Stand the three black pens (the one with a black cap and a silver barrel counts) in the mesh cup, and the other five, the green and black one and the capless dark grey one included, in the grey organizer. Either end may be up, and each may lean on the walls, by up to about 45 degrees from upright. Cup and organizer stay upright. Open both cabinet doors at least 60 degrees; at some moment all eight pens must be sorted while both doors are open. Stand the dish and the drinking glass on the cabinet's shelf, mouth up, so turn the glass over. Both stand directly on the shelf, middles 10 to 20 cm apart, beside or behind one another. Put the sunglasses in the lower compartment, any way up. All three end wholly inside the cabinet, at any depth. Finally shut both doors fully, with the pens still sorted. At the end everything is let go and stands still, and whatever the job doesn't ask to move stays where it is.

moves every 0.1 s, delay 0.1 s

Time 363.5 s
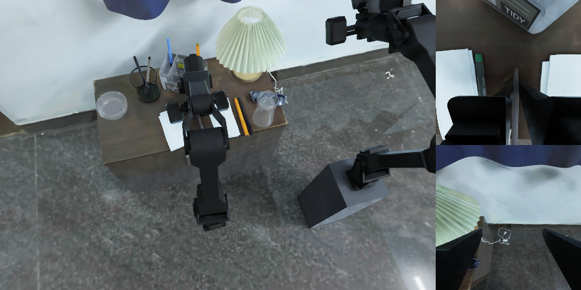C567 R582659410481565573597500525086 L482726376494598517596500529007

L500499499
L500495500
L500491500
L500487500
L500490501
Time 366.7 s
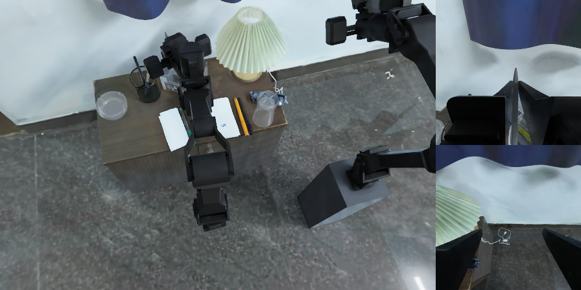C567 R582659410481565573597500525086 L463672408453508588588496547007

L504496512515499507500
L502504506509500504500
L501510502503500501500
L499515500
L500515500
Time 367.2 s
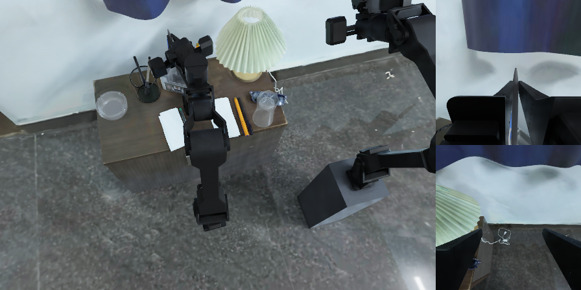C567 R582659410481565573597500525086 L464674411452494588588495547007

L500516499
L500513499
L500513499
L500515500
L499516499
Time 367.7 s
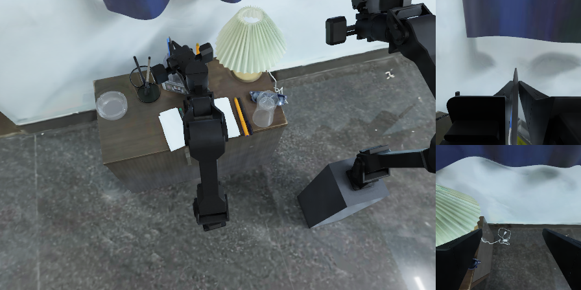C567 R582659410481565573597500525086 L464681411452494588588495548007

L500513500
L500513500
L500515500
L500516499
L500514499
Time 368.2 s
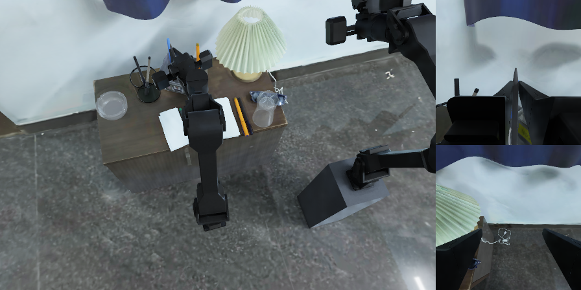C567 R582659410481565573597500525086 L463689410452494587588495548007

L500511500
L500509500
L500509500
L500507500
L500504500500500500514
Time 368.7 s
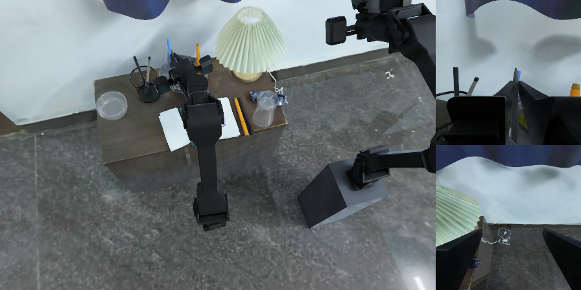C567 R582659410481565573597500525086 L463693410452494587588495548007

L500502500499500500510
hold
L500501500500500500495
L500501499500500500506
hold
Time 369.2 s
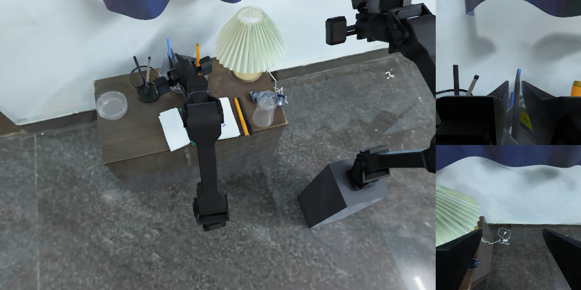C567 R582659410481565573597500525086 L463694410452494587588495548018

hold
hold
L502499497
L504499494
L504499491
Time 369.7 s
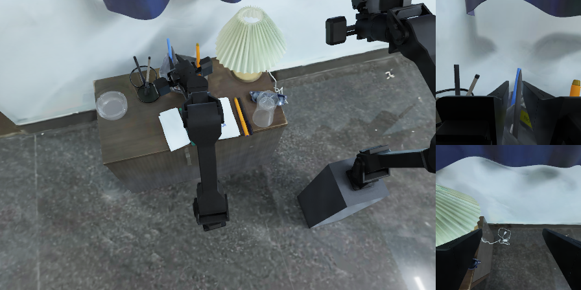C567 R582659410481565573597500525086 L464694409452494588588495547018

L504499491
L505498491494502504500
L507497490489505509500
L507498490486506512500
L507498490486506512500
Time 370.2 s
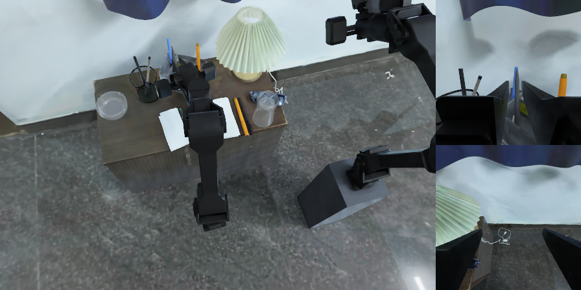C567 R582659410481565573597500525086 L467692404457500590590509542018

L508497489486506513500
L507497489486506513500
L506497489487505513500
L507498489487506513500
L507497489488506513500
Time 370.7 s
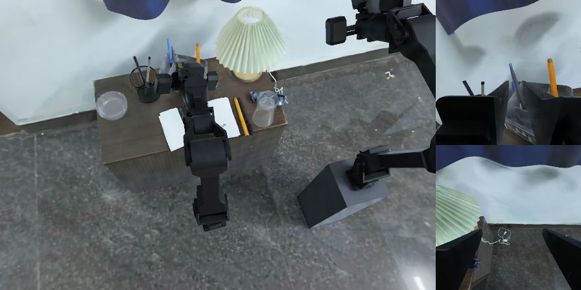C567 R582659410481565573597500525086 L470690399465513593589537528018

L507497489488506513500
L507497489488506514500
L507498489488506514500
L507497489489506515500
L507497489489507515500
